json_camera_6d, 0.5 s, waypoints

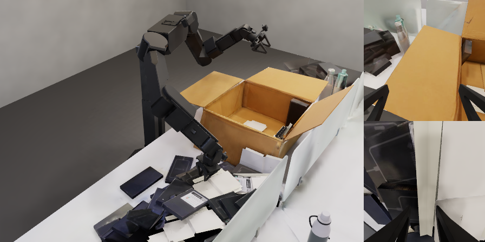R 97 250 1647, -22 78 58, 56 59 -58, 37. L 503 -430 2158, 78 62 4, -39 53 -75, 99. Base. Camera 1249, 0 -83 -56
{"right": {"position": [0.097, 0.250, 1.647], "rotation": [0.798, -0.198, 0.570, 0.561, 0.591, -0.580], "gripper": 0.037}, "left": {"position": [0.503, -0.430, 2.158], "rotation": [0.488, -0.576, -0.655, -0.385, 0.532, -0.754], "gripper": 0.099}, "base": [0.000, 0.000, 0.000]}

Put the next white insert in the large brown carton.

{"right": {"position": [0.098, 0.251, 1.646], "rotation": [0.797, -0.198, 0.570, 0.561, 0.590, -0.580], "gripper": 0.024}, "left": {"position": [0.503, -0.430, 2.157], "rotation": [0.488, -0.568, -0.663, -0.395, 0.534, -0.748], "gripper": 0.099}, "base": [0.000, 0.000, 0.000]}
